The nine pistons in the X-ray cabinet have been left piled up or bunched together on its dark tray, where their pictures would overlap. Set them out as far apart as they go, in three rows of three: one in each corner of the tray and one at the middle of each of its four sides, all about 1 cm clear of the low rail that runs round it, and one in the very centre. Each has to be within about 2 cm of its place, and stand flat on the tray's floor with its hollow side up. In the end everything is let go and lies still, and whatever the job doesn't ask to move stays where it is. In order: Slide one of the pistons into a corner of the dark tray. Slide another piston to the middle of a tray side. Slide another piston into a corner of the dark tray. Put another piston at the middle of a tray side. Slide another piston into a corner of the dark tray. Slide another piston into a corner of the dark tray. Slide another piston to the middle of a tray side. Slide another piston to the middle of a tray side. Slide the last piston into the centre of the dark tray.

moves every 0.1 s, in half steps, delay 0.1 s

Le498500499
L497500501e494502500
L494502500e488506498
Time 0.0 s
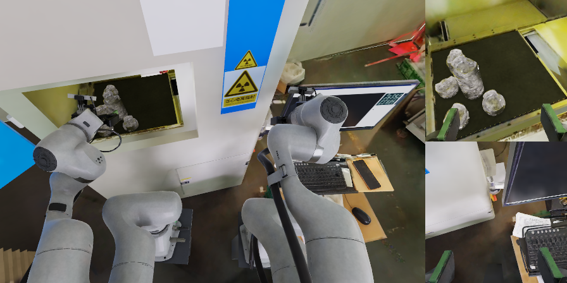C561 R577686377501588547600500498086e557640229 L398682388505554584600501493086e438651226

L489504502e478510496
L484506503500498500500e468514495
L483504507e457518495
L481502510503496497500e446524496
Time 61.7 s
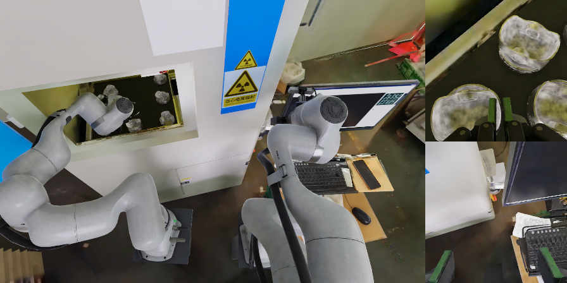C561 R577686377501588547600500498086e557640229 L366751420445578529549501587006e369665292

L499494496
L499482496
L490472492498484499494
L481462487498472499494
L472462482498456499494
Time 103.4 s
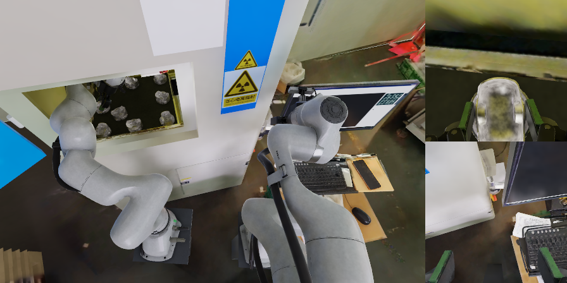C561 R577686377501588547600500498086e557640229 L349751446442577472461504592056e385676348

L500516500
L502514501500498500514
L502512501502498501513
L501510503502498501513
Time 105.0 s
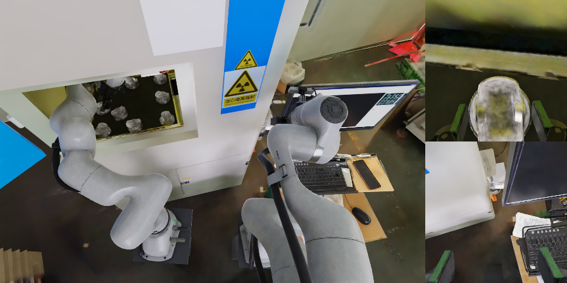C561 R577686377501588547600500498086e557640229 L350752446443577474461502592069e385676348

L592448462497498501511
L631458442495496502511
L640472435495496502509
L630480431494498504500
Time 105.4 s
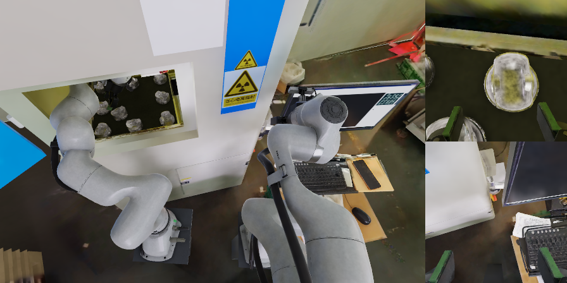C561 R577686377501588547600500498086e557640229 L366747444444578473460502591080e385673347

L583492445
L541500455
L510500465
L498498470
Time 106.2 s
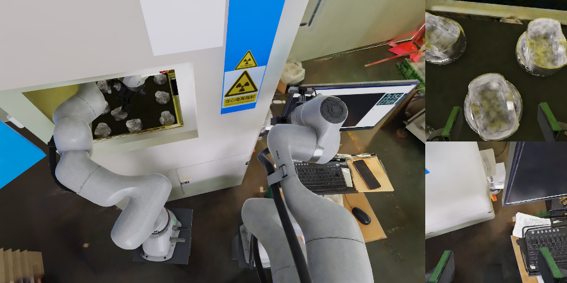C561 R577686377501588547600500498086e557640229 L377749438442577473460502592080e385671346

L502492484
L500492483
L499490485
L498490489
L498490493
L501490498
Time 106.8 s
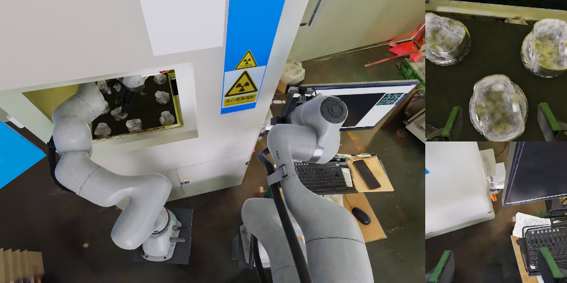C561 R577686377501588547600500498086e557640229 L377749437443577471459503591080e385671345

L501492498
L502496501
hold
hold
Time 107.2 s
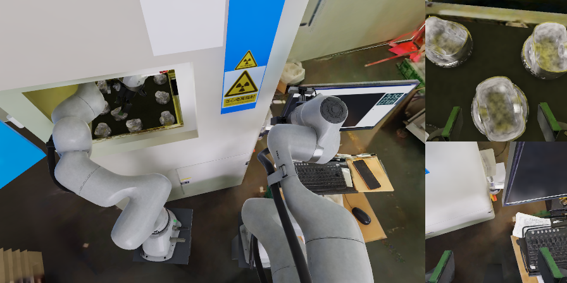C561 R577686377501588547600500498086e557640229 L377747436442576471459503591080e385670345

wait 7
L498510499
L496516499
L494524498
L492530497
L494534500
L493534502
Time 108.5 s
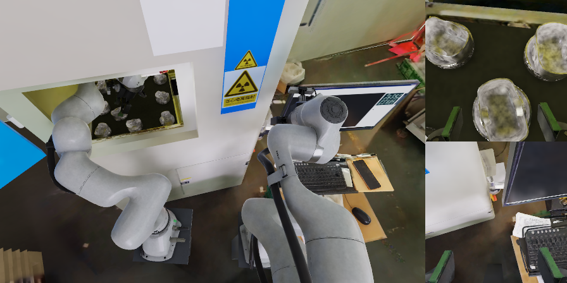C561 R577686377501588547600500498086e557640229 L376749435442576470459505591080e385671345

L495528507
L495522509
L496516511
L495512513506502500500
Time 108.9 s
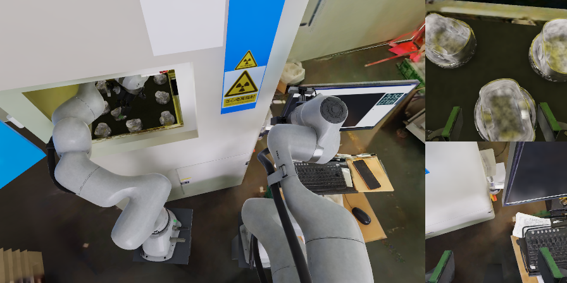C561 R577686377501588547600500498086e557640229 L376751434443576469458506591080e384672345

L497510514506502500500
L497510514506502500500
L496510511504502501460
L497508509504502501460
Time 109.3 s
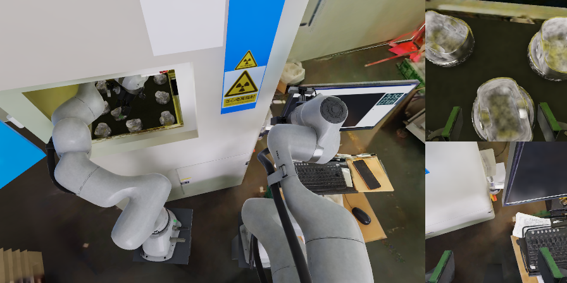C561 R577686377501588547600500498086e557640229 L376752435443577470458504591079e384672345

L498506506502500501460
L499502504502500501460
L499500502500500500460
L500500500500500500460
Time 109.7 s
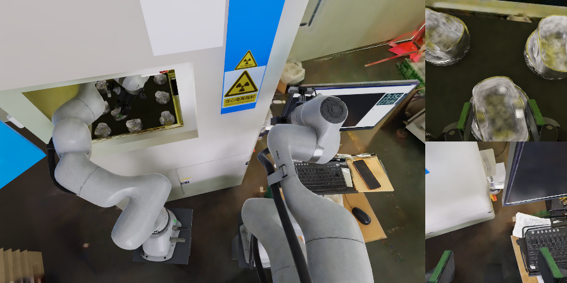C561 R577686377501588547600500498086e557640229 L375753436443577471459503591059e384672345

L500500500500500500460
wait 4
L499488502
L499478502
L507468515500512500490
L518460528500524500490
L535460551498548499490
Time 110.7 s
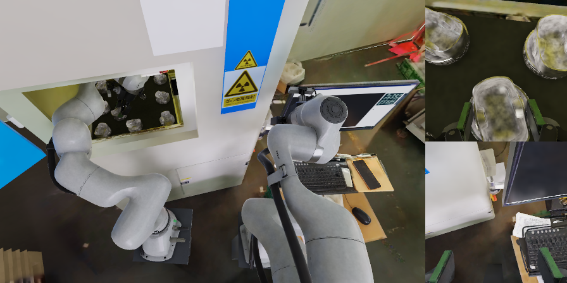C561 R577686377501588547600500498086e557640229 L376752437442577474461502592059e384672345

L548464568498568499490
L556468577497582501490
L557470578497586501490
L549474566497580503490
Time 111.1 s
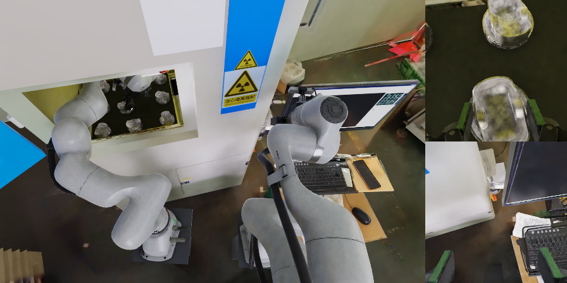C561 R577686377501588547600500498086e557640229 L384751448439579493490501599059e384672344

L540478556497572503490
L522488533496550505490
L509496516496530505490
L499498504496516505490
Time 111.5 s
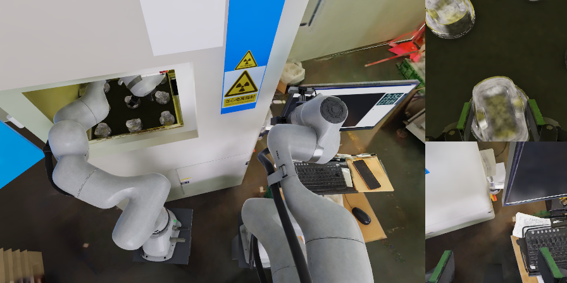C561 R577686377501588547600500498086e557640229 L391751456440579512521501598059e382672342

L496498501496510505490
L494494500496508505490
L493490502498506506490
L493486502499506504490
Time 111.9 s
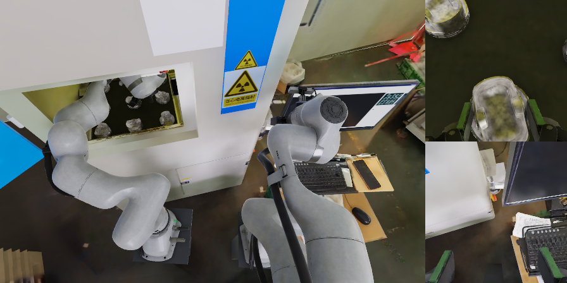C561 R577686377501588547600500498086e557640229 L391753456440579514525501597059e382672342

L493486502499504504490
L491486501497504503490
L492486499
L494486500
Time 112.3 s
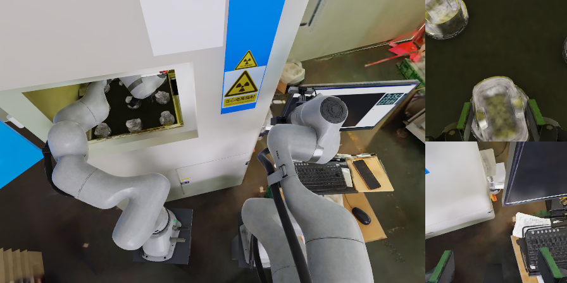C561 R577686377501588547600500498086e557640229 L391753457440579514526502596059e382672342

L496488501
L498492499
L501496498
hold
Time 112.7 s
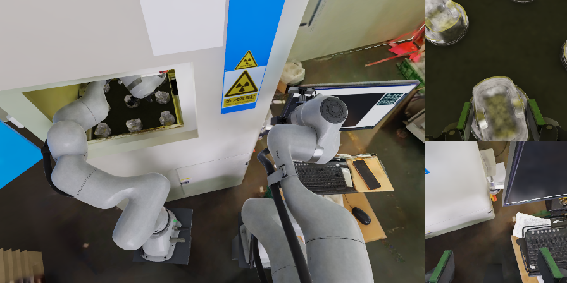C561 R577686377501588547600500498086e557640229 L390751457439578515527503596059e382671342

L505504498
L505504498
L503504497
L503504497
L503504499
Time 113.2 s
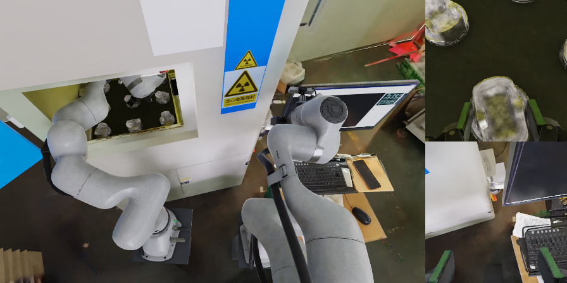C561 R577686377501588547600500498086e557640229 L390751457439578515527503596059e382670342

hold
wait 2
L500506500
L500512500
L500514500
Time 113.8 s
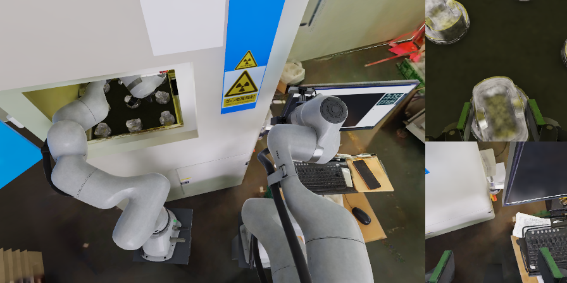C561 R577686377501588547600500498086e557640229 L390751456439578514527503596059e382670342

L501516503
L503512503502500501514
L503508503502500501512
L502504505502500501512
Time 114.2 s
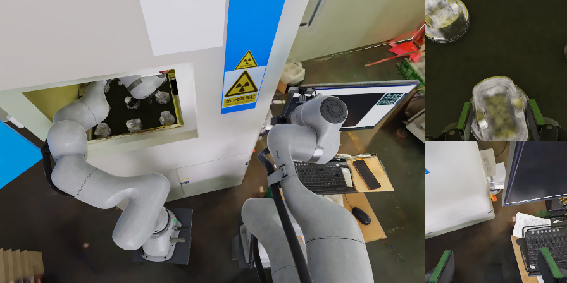C561 R577686377501588547600500498086e557640229 L390753456439578514527504596062e382671342

L502504505502500501506
L502504505
L501504504
L501504504
L501504504
L499504504
L499504504
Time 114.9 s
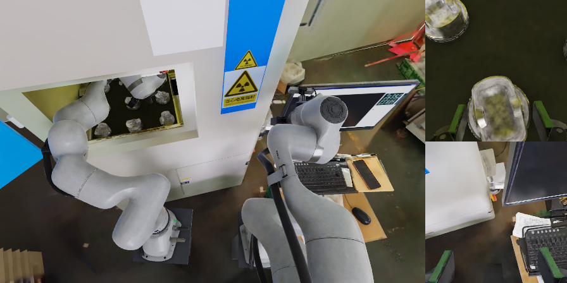C561 R577686377501588547600500498086e557640229 L390753456439578514528504596072e382671342

L499504502
L499484502
L501464503
L504440482504510501500
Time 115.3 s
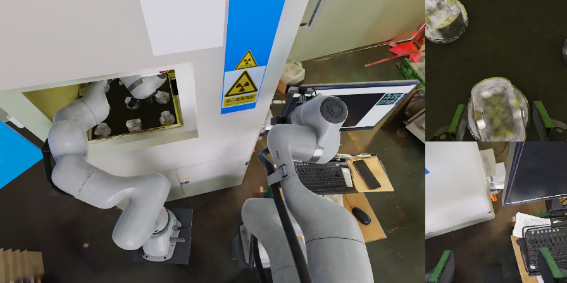C561 R577686377501588547600500498086e557640229 L390752457439578515527503596072e382670341

L507422462506520502500
L510412417510542508515
L514408378512562513515
L517410345516576516513
